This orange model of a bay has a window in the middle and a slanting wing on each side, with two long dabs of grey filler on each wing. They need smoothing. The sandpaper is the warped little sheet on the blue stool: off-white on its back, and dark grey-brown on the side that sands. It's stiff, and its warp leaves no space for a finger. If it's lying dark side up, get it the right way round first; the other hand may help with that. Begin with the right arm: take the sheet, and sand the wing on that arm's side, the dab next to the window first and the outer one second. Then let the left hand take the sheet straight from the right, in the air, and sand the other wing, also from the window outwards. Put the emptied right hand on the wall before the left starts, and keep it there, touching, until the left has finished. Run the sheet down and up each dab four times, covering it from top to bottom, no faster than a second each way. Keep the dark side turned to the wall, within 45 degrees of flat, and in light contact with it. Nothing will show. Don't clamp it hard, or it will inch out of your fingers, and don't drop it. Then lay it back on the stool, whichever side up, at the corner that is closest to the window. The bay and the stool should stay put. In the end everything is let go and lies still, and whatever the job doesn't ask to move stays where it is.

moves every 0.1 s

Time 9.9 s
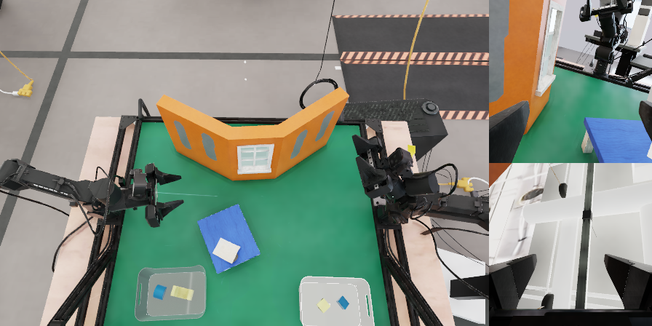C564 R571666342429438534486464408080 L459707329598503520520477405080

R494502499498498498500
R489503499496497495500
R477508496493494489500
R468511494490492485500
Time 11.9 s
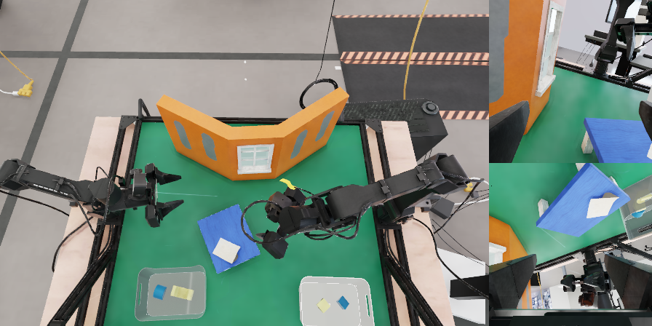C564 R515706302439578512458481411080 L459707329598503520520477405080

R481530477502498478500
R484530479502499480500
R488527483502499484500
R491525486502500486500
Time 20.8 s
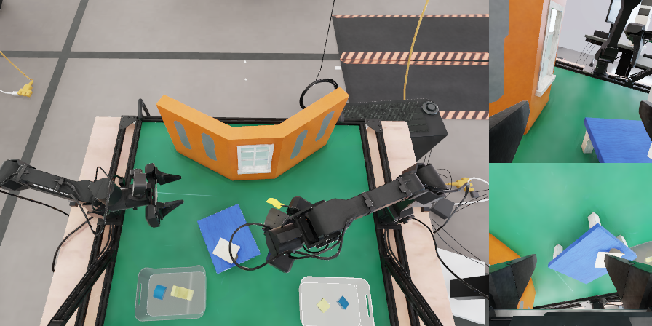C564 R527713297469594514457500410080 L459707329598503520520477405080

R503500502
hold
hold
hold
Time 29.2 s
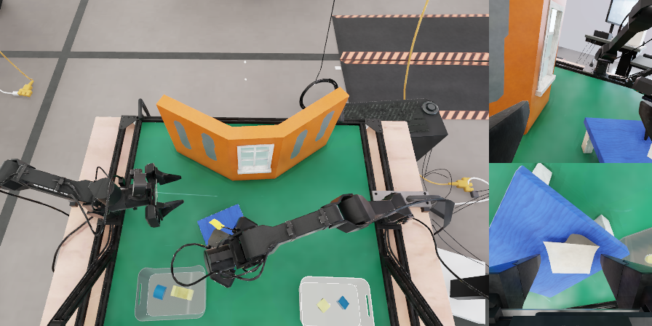C564 R491735290469594516456500410071 L459707329598503520520477405080

R500500500
R500500500
hold
hold
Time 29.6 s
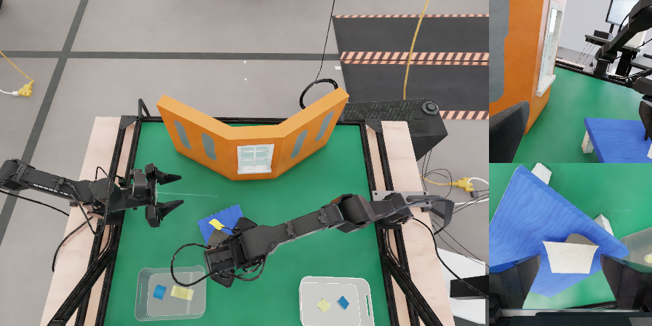C564 R491735290468594516456500410071 L459707329598504520520477405080

hold
hold
R500500500500500500494
R499499500500500500494
R500500500500500500488
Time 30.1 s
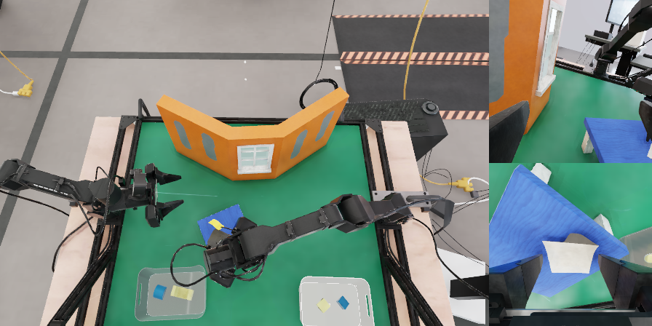C564 R491735290468594516456500410065 L459707329598504520520477405080

R500500500500500500488
R501501500500500500488
R500500500500500500488
R500501500500500500488
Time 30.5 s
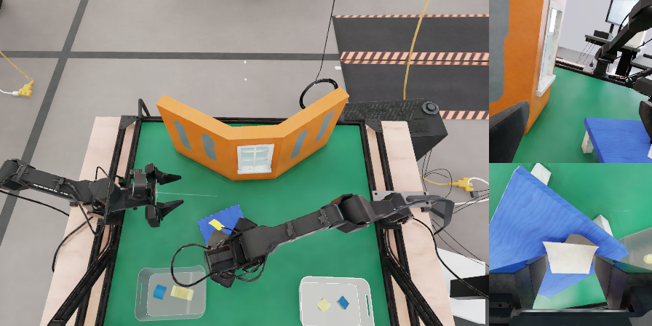C564 R491735290468594516456500410053 L459707329598504520520477405080

R500500500500500500488
R500500500500500500488
R499500501500500500494
R500500500500500500494
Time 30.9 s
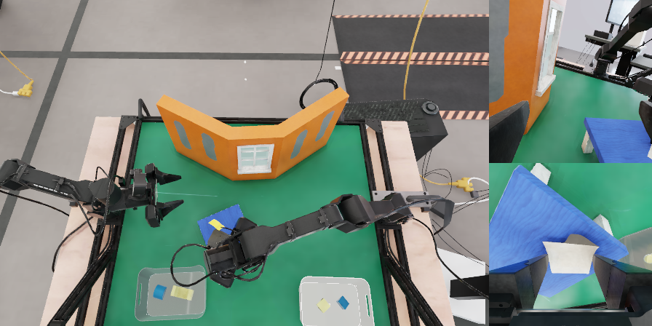C564 R491735290468594516456500410052 L459707329598504520520477405080

R500500499500499500494
R500500500500500500504
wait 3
R502497501499502500500
R504495501499504500500
R507492502497507500500
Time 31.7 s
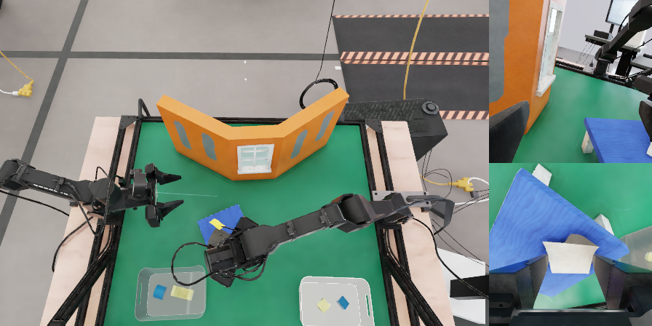C564 R492734290469594516453499412052 L459707329598504520520477405080

R509489502495510500500
R514489504491522500500
R518491505488531499500
R521494507485542498500
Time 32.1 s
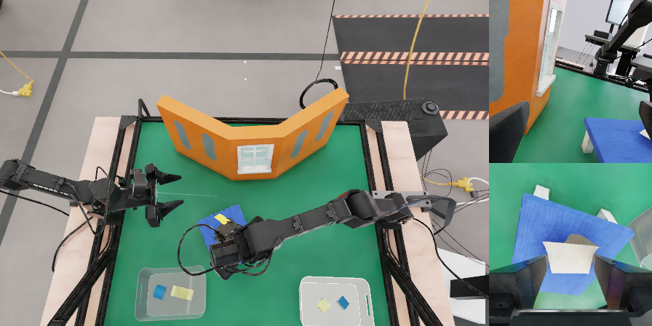C564 R498730292474596514427490433052 L459707329598504520520477405080

R523495507484548498500
R520499506485549497500
R516500504487547497500
R513501503489546497500
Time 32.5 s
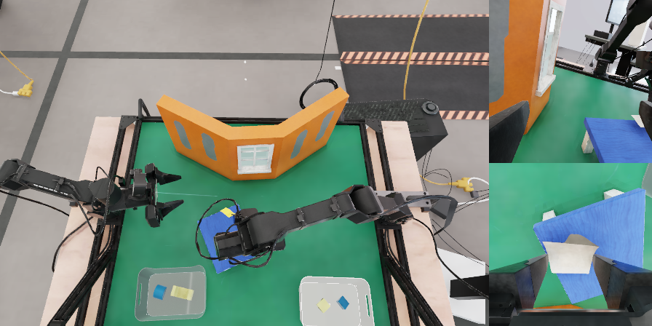C564 R505730294485598510401486495052 L459707329598504520520477405080

R512503503490547497500
R511504503491547497500
R510504503492546496500
R508504502494541496500
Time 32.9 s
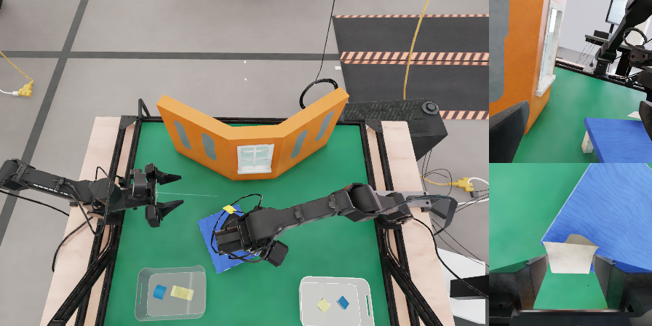C564 R509731295495600506419492557052 L459707329598504520520477405080

R507504501495535496500
R504506501496531496500
R500508499497530497500
R498507499498523497500
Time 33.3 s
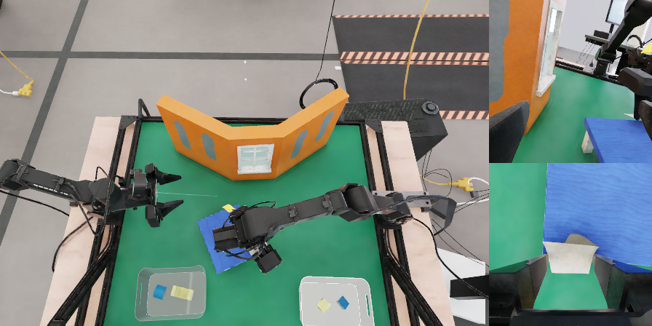C564 R510734295501600503450498587052 L459707329598504520520477405080

R497507499499516498500
R498502498499507499500
hold
hold
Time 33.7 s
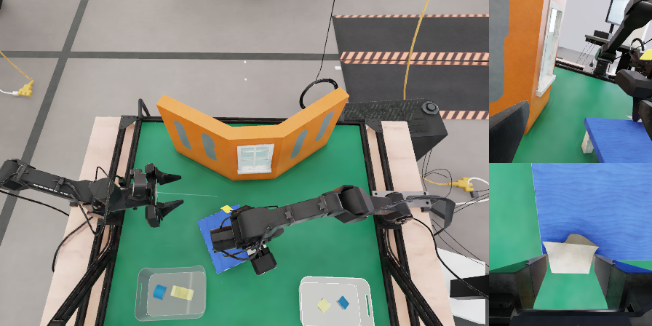C564 R509735295503600503459499591052 L459707329598504520520477405080

hold
hold
R500500500500501500516
R500499501500501501516
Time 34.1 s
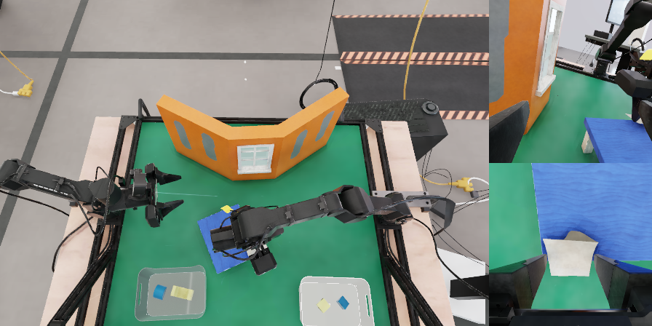C564 R509735295503600503459499591056 L459707329598504520520477405080

R500500500500500500512
hold
hold
hold
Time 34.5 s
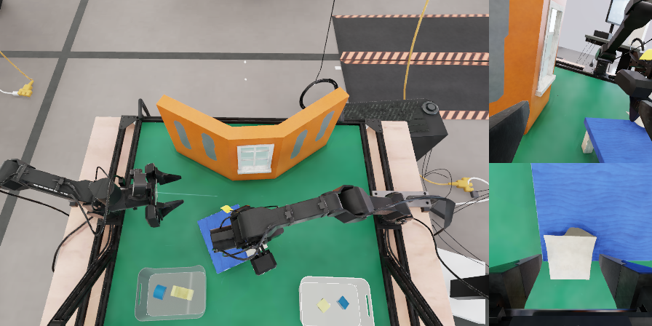C564 R509735295503600503459499591067 L459707329598504520520477405080

hold
R502495501
R503490500
R505485501500500499500
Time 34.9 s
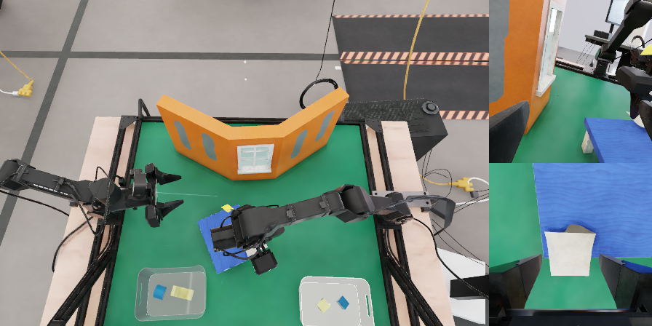C564 R510733295503600503459499591067 L459707329598504520520477405080

R506483501
R503486501499499501500
R501491500499497502500
R500491501497494506500
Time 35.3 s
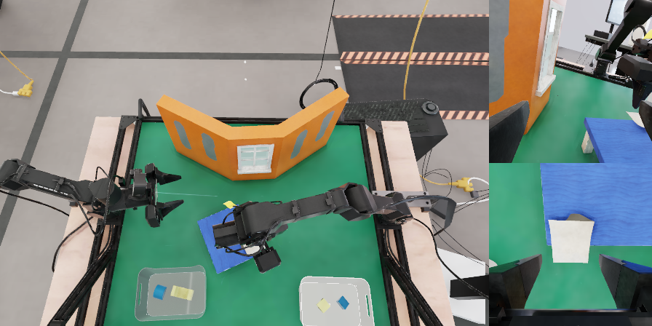C564 R511728296503600502458500591067 L459707329598504520520477405080

R501490501496490509500
R502490503495486513500
R504490504494483516500
R508493505495481519496
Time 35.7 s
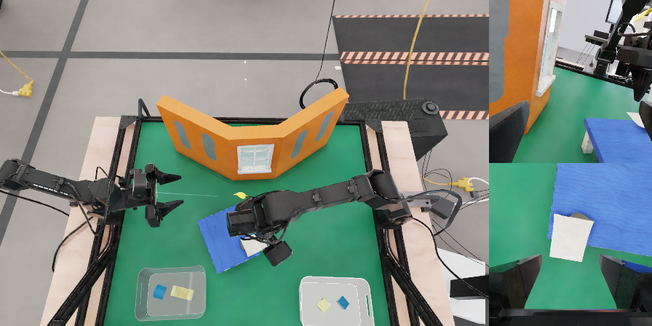C564 R512724297487599494443497582067 L459707329598503520520477405080

R510496505496479521500
R513501505498479523495
R514504505500478524500
R514509505502480523500
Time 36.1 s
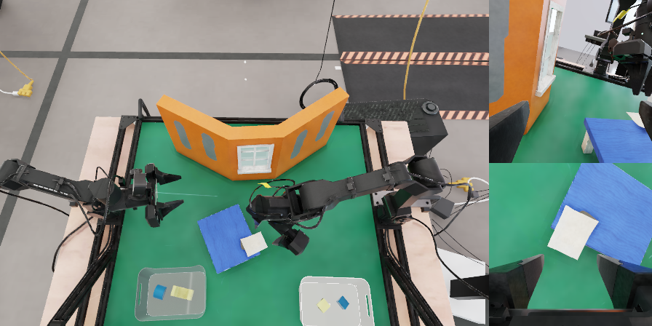C564 R518724299458589481424477560062 L459707329598503520520477405080

R513510503503480522500
R507513501504483520500
R501513501505485519500
R496514499506487518500
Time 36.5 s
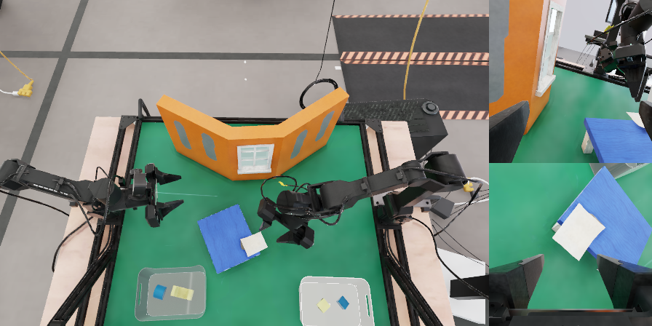C564 R521729300440576474422452540062 L459707329598503520520477405080

R492513499506487518500
R491512498508487518495
R493511498508487519495
R495507499509488520500
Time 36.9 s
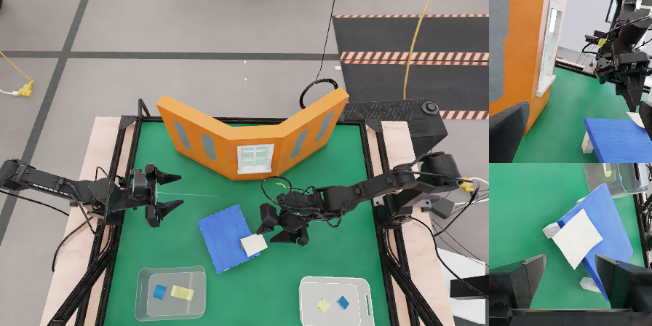C564 R518733299427561469432430521058 L459707329598503520520477405080

R496506500509489521500
R498503499509490520500
R500500499509491519500
R502499500510493518500
